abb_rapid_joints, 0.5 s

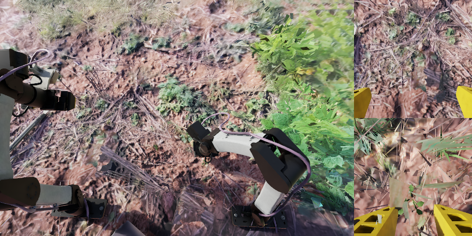R joints 43 101 52 -28 13 37, 264 -145 39, 31 -1 -95, 7 -100 3, 39. L joints 12 78 99 -84 5 10, 278 392 346, 47 1 -88, 2 -100 -1, 94. Camera -122 -43 880, 56 3 -83, 5 -100 0
T_ROB_R: MoveAbsJ [43.4,100.8,52.1,-28.1,12.5,37.4], vmax, fine, tool0;
T_ROB_R: g_MoveTo 38.7;
T_ROB_L: MoveAbsJ [12.4,78.1,99.4,-83.8,4.9,10.1], vmax, fine, tool0;
T_ROB_L: g_MoveTo 94.4;

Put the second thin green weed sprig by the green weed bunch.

T_ROB_R: MoveAbsJ [43.5,103.5,49.6,-21.5,12.4,37.5], vmax, fine, tool0;
T_ROB_R: g_MoveTo 38.4;
